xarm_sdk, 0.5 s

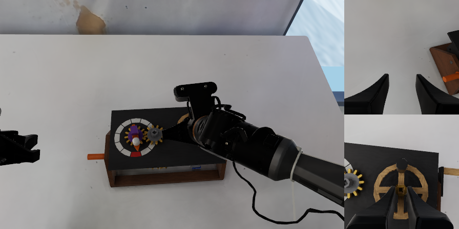R 282 -66 169, 51 6 -86, 14 -99 1, 15. L 241 311 197, 64 -15 -75, -22 -98 0, 39. Camera 2 4 683, 52 -3 -85, -2 -100 2
right.set_servo_cartesian([281.6, -66.1, 168.9, 179.1, -31.1, 8.5])
right.set_gripper_position(129)
left.set_servo_cartesian([241.1, 310.8, 196.8, 179.7, -41.4, -12.3])
left.set_gripper_position(334)

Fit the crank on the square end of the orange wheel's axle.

right.set_servo_cartesian([281.5, -66.5, 161.9, 179.3, -31.8, 8.3])
right.set_gripper_position(0)
left.set_servo_cartesian([241.0, 310.8, 196.7, 179.7, -41.3, -12.3])
left.set_gripper_position(345)
